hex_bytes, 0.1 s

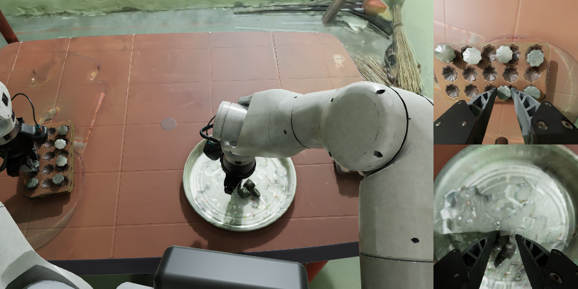R 55 832 395, 0 100 0, 33 0 94, 39. L -460 800 431, 0 100 0, 18 0 -98, 27. Camera 856, 0 85 52, 100 0 0

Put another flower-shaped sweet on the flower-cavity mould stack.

7FB7FD803808804805FFF7FB7FD800800800800855
